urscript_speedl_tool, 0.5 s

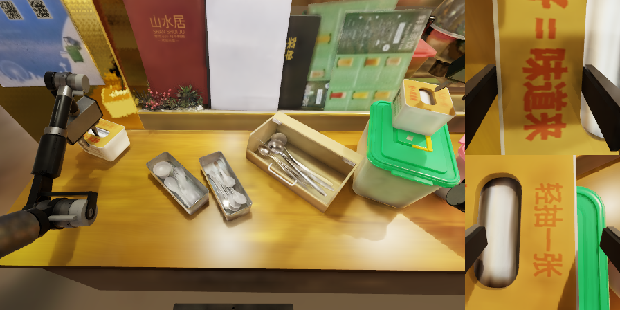R 654 386 565, 12 84 52, 91 12 -40, 70. L -547 614 598, -19 97 18, 39 -10 92, 45. Base. Head 0 50. Camera 734, 0 77 64, 100 0 0

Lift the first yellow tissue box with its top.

speedl(in_tool([0.014, -0.003, -0.036, 0.00, 0.01, 0.00]), a=5) # right
rq_move(38) # right
speedl(in_tool([-0.001, -0.031, -0.041, 0.00, 0.00, 0.00]), a=5) # left
rq_move(254) # left
set_base([0.000, 0.000, 0.000])
set_head([0.00, 0.00])
